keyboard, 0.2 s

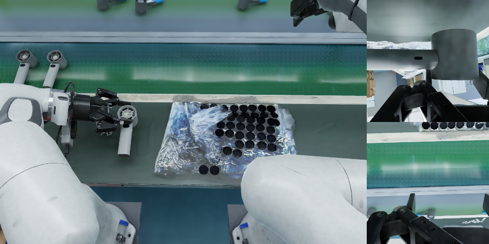R 276 321 464, -1 88 47, -100 -3 4, 88. L -174 619 453, 88 44 19, -15 -12 98, 58. Camera 717, -1 83 56, 100 1 0

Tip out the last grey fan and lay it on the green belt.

L> a16 r4 w2 k7 q3 j3 x40
